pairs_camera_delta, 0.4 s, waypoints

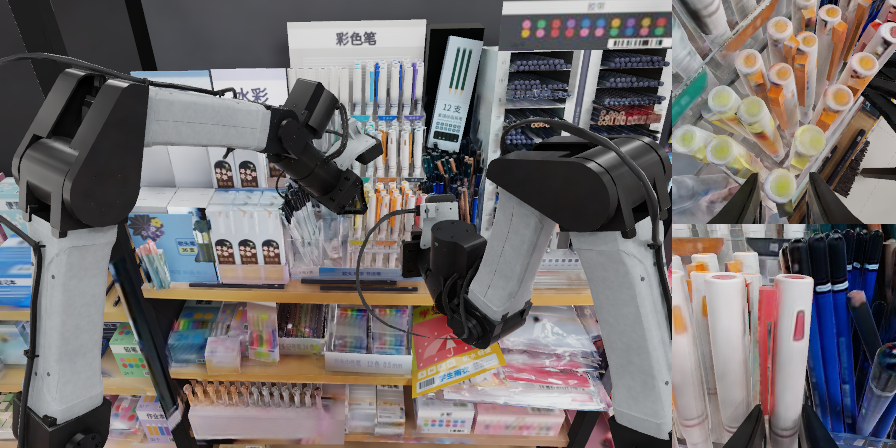R 146 12 813, -9 -48 87, 100 -8 6, 18. L 34 -33 795, 57 40 72, 58 43 -69, 24. Camera 570, -3 -83 -56

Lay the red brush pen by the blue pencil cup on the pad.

R: position x=+1 y=+5 z=+4 rotation rx=-1.1 ry=+0.5 rz=-0.7 grip=+1 | L: position x=-2 y=+0 z=+2 rotation rx=+0.3 ry=-0.8 rz=+0.1 grip=-1
